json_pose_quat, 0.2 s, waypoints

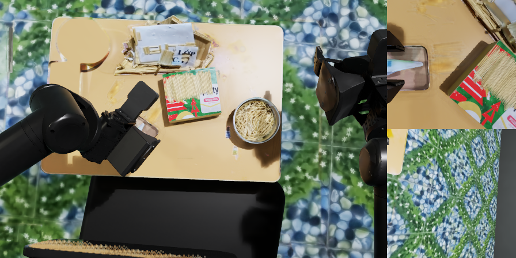R 457 -330 220, 80 13 -58, 15 -99 0, 105. L 266 119 64, 15 -12 -98, -61 -79 0, 38. Camera 190 -36 1012, 10 1 -100, 4 -100 0
{"right": {"position": [0.457, -0.330, 0.220], "rotation": [0.037, -0.887, -0.067, -0.456], "gripper": 0.105}, "left": {"position": [0.266, 0.119, 0.064], "rotation": [0.031, 0.942, -0.321, 0.092], "gripper": 0.038}}

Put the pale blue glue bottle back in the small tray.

{"left": {"position": [0.251, 0.128, 0.099], "rotation": [0.053, 0.933, -0.318, 0.157], "gripper": 0.080}}
